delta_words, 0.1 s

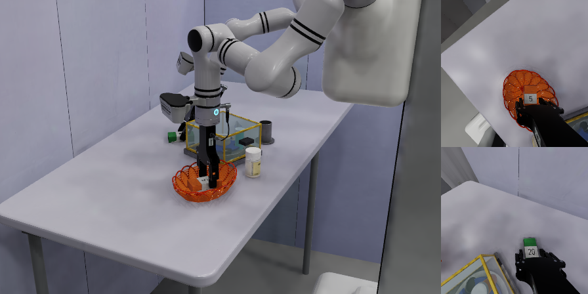R -105 568 1448, -44 89 -7, -15 1 99, 53. L -27 560 1138, 0 100 -1, -41 1 91, 53. Camera 592, 0 39 92, 100 -1 0

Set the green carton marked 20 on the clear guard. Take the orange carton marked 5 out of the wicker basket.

R left 3 down 3 away 1 tipaway 0 close 1 L down 6 tipaway 0 close 1
